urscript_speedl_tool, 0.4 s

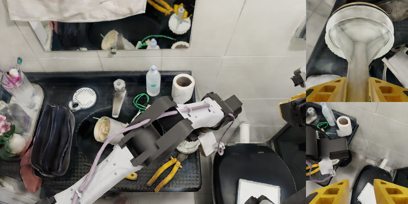R 323 621 310, -30 75 60, 90 1 44, 27. L 122 936 365, -25 94 21, -80 -8 -59, 23. Camera 1027, 0 89 45, 100 0 0

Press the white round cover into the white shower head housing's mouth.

speedl(in_tool([0.000, 0.000, 0.000, 0.00, 0.00, 0.00]), a=5) # right
rq_move(183) # right
speedl(in_tool([-0.023, 0.017, -0.078, 0.01, -0.01, -0.01]), a=5) # left
rq_move(255) # left
